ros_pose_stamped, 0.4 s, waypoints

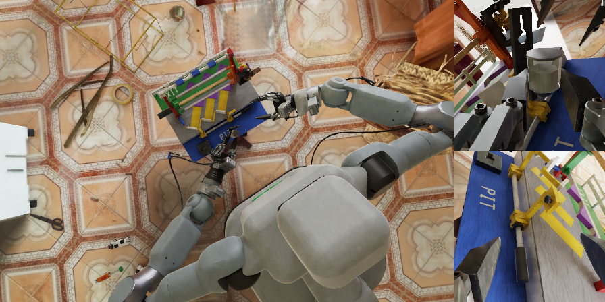R 345 -122 387, 40 82 -41, 82 -13 56, 70. L 308 5 414, 52 -83 -19, -80 -40 -44, 26. Camera 223 91 1533, 4 -3 -100, -56 -83 0
right_pose: {position: {x: 0.3455, y: -0.1223, z: 0.3867}, orientation: {x: -0.532, y: -0.648, z: -0.531, w: 0.124}}
right_gripper: {position: 0.0696}
left_pose: {position: {x: 0.3076, y: 0.0046, z: 0.4138}, orientation: {x: 0.574, y: -0.518, z: 0.611, w: 0.172}}
left_gripper: {position: 0.0260}

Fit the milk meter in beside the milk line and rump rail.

right_gripper: {position: 0.0700}
left_pose: {position: {x: 0.3222, y: -0.0275, z: 0.3788}, orientation: {x: 0.627, y: -0.391, z: 0.627, w: 0.246}}
left_gripper: {position: 0.0000}
